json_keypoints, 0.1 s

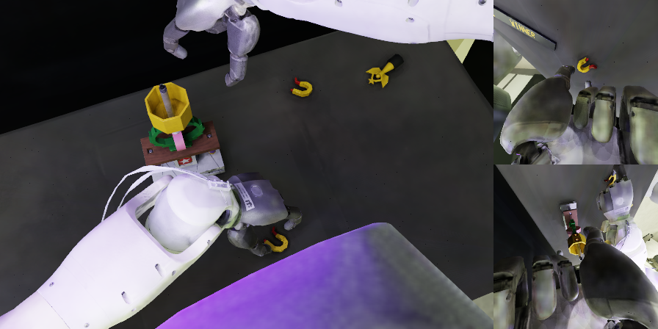R 544 -62 274, -9 7 -99, -85 -52 4, 70, tips -38 -55 204, -36 -136 202, -14 -76 99, 6 -79 90, 22 -88 79. L 332 -81 42, -23 -11 -97, 43 -90 0, 41, tips -48 71 198, -44 121 198, -18 73 100, 1 74 93, 22 80 85. Camera 187 29 789, 35 -14 -93, -37 -93 0
{"right": {"points": [555.0, -69.4, 393.7, 582.1, -38.1, 272.5, 506.0, -85.1, 276.4], "thumb": [-38.3, -55.3, 204.4], "index": [-35.6, -135.9, 202.3], "middle": [-13.6, -76.4, 99.5], "ring": [5.9, -79.0, 90.2], "little": [22.2, -87.8, 79.2]}, "left": {"points": [359.0, -67.7, 158.0, 344.8, -108.6, 42.0, 318.2, -53.3, 42.0], "thumb": [-47.8, 71.4, 197.6], "index": [-43.9, 121.0, 198.0], "middle": [-18.3, 73.3, 99.9], "ring": [1.0, 74.2, 93.0], "little": [21.6, 80.3, 85.3]}}

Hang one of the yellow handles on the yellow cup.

{"right": {"points": [555.0, -69.4, 393.8, 583.0, -37.4, 272.6, 505.1, -85.6, 276.5], "thumb": [-38.2, -55.6, 204.4], "index": [-35.4, -135.4, 202.3]}, "left": {"points": [357.2, -68.5, 151.8, 343.6, -110.9, 35.7, 315.6, -53.0, 35.7], "thumb": [-47.6, 72.0, 197.5], "index": [-43.6, 120.3, 197.8], "ring": [1.1, 74.1, 93.1]}}
